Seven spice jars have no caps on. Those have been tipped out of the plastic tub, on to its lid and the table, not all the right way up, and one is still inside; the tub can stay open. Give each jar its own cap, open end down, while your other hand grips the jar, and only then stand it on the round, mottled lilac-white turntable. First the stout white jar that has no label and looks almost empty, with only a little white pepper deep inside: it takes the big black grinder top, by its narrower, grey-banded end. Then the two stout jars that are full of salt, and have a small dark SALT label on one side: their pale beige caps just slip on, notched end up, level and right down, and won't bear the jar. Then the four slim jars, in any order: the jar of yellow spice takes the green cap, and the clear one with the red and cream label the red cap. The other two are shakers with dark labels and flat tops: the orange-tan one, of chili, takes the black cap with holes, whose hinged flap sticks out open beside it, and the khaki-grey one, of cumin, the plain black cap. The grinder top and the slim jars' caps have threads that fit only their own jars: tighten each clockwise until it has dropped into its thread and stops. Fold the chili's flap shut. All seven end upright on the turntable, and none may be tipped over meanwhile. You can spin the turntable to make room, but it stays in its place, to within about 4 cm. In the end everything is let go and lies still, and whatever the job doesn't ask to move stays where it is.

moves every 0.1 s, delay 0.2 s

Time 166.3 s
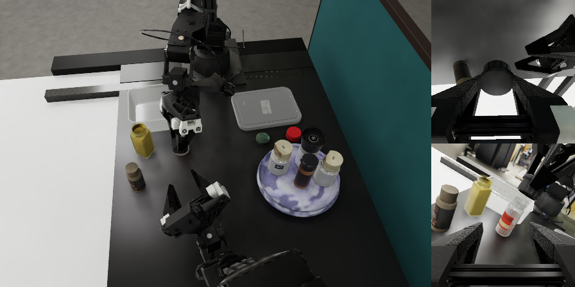C554 R477671350457500590580455539058 L469660363497592462541466415035

R462521499484493515500 L456513498517493501490
R464521501486494513500 L461511499515493500490
R469519503488495511500 L468508500512495499490
R476515504491497508500 L477506501508496499490
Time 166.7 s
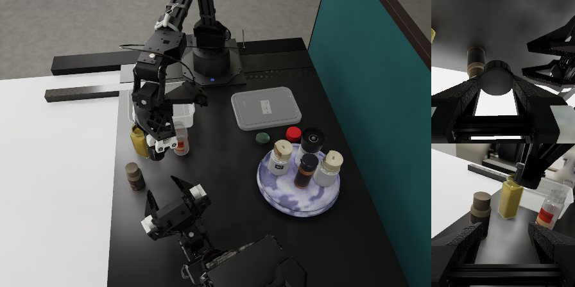C554 R464678349448507585583479552058 L455664360497598481549485414035

R484510503495498504500 L484504502506497499490
R490508503497499502500 L488502502504497499490
R492507504497499502500 L489502502504498499490
R492507504497499502500 L489502502504498499490
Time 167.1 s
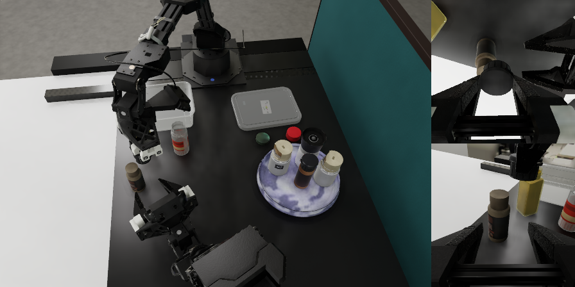C554 R457682350445509583582490556058 L448666360498599490553492415035

R492507504 L489502503504498500490
R492507504 L489502503503498500490
R492506503498499502500 L489502502503498499490
R492506503498499502500 L487502502504498499490
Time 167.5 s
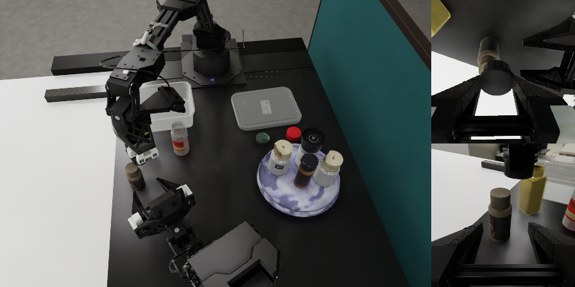C554 R456684352444510582582492556058 L446667359499600494554495416035

R492506503 L487502503504498499490
R492507504 L488501503504498499490
R492506505 L489501503504498499490
R492505505 L489501503503498499490
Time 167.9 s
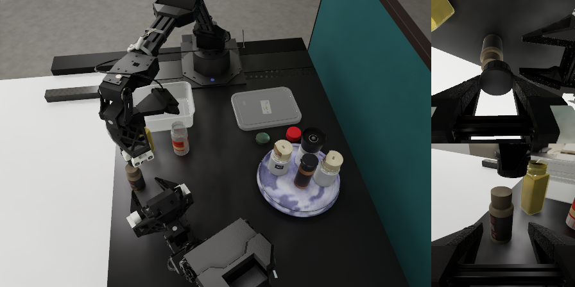C554 R454685353444511582582493557058 L443668359501600497556498417035

R494504503 L491500503
R495503501 L493500503
R497502500 L496500503
R496501500 L497499503
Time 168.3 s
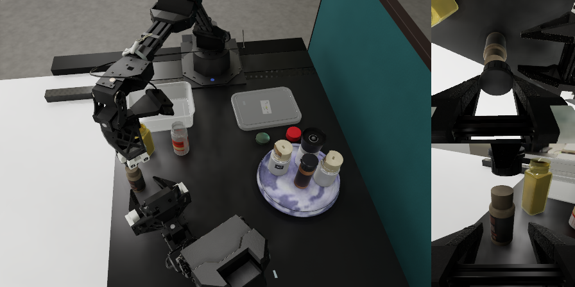C554 R453687355444511582582493557058 L441668358501600500557499418035

R496501500 L497499503
R496501500 L497499503
R498502500 L497499503
L497499502
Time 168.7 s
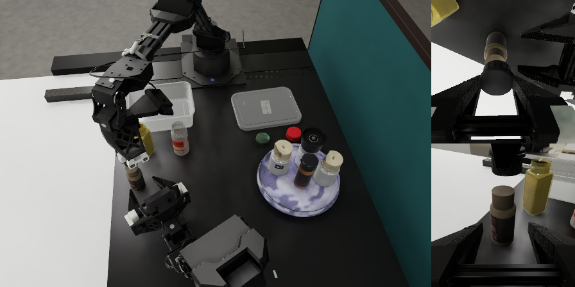C554 R452687354444511582582493557058 L441668358502600500558499418035

L499499501
hold
hold
hold
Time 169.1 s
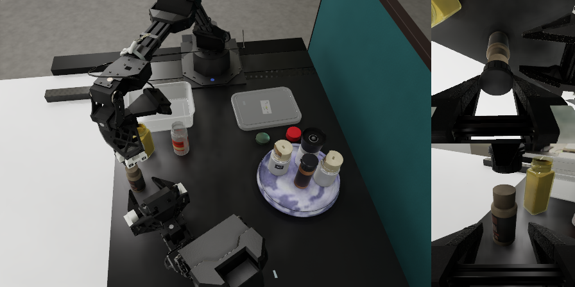C554 R452687354443511582582494557058 L440668359502600501558499418035

R498502503
R496506505
R492508511
R489510514
R491507512
R493505508
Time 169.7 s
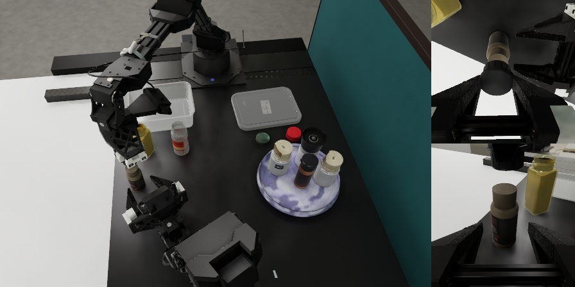C554 R450689357443511582582494557058 L440668359502600501558499418035

R496503506
R496502506
R495502506
R495502507
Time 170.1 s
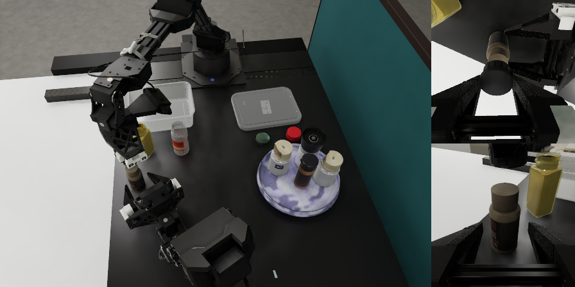C554 R448691360443511582582494557058 L440668359502600501558499418035

R495502506
R496502506
R496501506
R495501506
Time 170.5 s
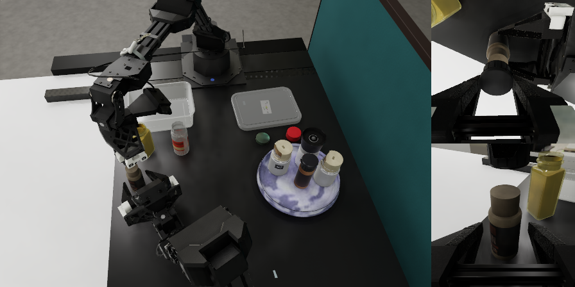C554 R446692362443511582582494557058 L440668359502600501558499418035

R496501507 L499502500
R496501507 L499503500
R497499504 L499504500
L499505501
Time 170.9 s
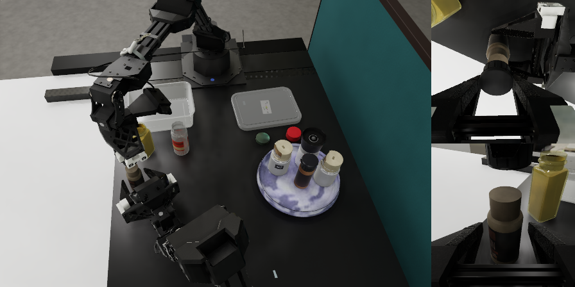C554 R445693365443511582582494557058 L440668359502600500558499418035

R499499501500500500460 L499507501
R500500500500500500460 L499508502
R500500500500500500460 L499510502
R500499500500500500465 L500511503
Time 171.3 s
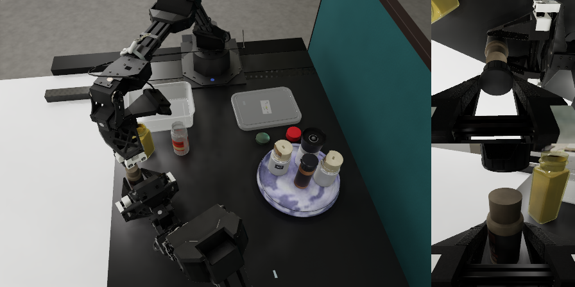C554 R444693365443511582582494557040 L440668358501600499558499418035

R500500500500500500465 L500510503
R500500500500500500465 L500509503
L500508504
L501508504
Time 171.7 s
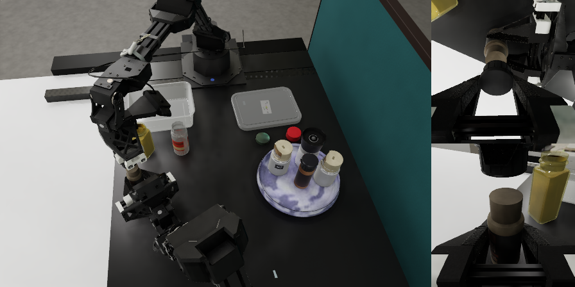C554 R444693365443511582582494557035 L440669358501600499558498418035

L501508503
L501506502
L500503501
hold
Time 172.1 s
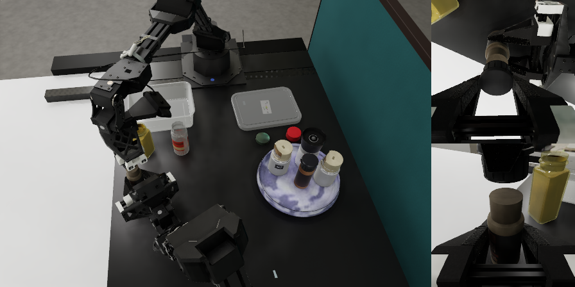C554 R444693365443511582582494557035 L440671358501600500558499418035

hold
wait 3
R500500500500500500505 L500501500
L500503500
L500506500
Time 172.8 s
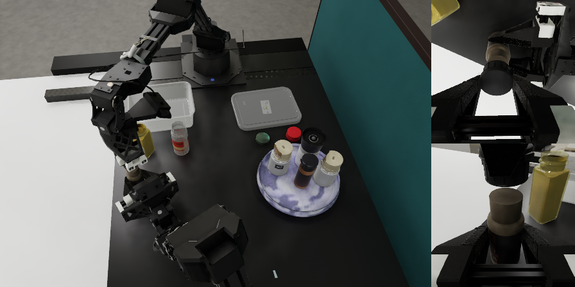C554 R444693365443511582582494557035 L440671359502600500558499418035

L500509499
L500513499
L500515500
L501517501
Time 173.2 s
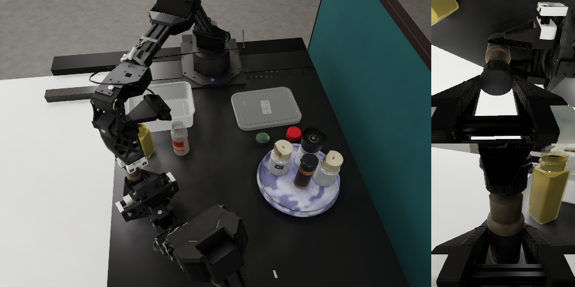C554 R444693365443511582582494557036 L440674359502600501558499418035

L501517501
L500515502
L501513502
L501510503
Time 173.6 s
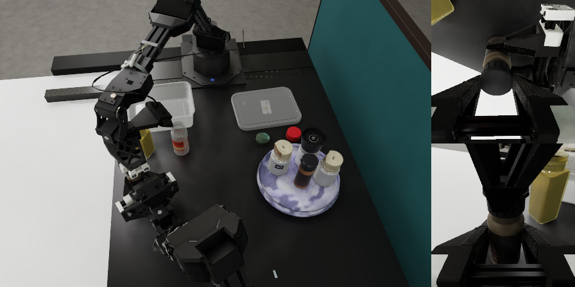C554 R444693365443511582582494557036 L440679359502600500558499418035

L501506502
L500506502501521500490
L500506503502542500490
L500506503502554500490
